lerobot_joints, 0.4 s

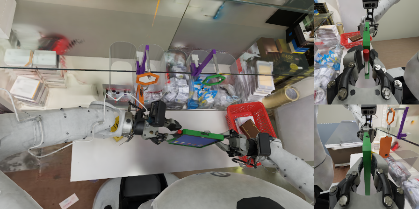R joints 63 25 -96 -111 -73 -45 -50, 236 -154 264, 20 97 16, 98 -20 -1, 17. L joints 4 -42 32 -106 44 -25 42, 262 -8 277, -17 -99 -1, -99 17 1, 13. Camera 139 197 855, 34 -23 -91, -7 -97 22
{"right_j1.pos": 62.8, "right_j2.pos": 25.1, "right_j3.pos": -96.4, "right_j4.pos": -111.5, "right_j5.pos": -72.7, "right_j6.pos": -44.6, "right_j7.pos": -49.5, "right_grip.pos": 14, "left_j1.pos": 3.9, "left_j2.pos": -41.6, "left_j3.pos": 31.8, "left_j4.pos": -105.9, "left_j5.pos": 44.5, "left_j6.pos": -24.5, "left_j7.pos": 41.9, "left_grip.pos": 11}

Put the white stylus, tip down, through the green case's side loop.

{"right_j1.pos": 62.8, "right_j2.pos": 25.1, "right_j3.pos": -96.4, "right_j4.pos": -111.5, "right_j5.pos": -72.7, "right_j6.pos": -44.5, "right_j7.pos": -49.5, "right_grip.pos": 2, "left_j1.pos": 5.2, "left_j2.pos": -42.7, "left_j3.pos": 32.1, "left_j4.pos": -104.3, "left_j5.pos": 45.5, "left_j6.pos": -24.1, "left_j7.pos": 43.0, "left_grip.pos": 6}
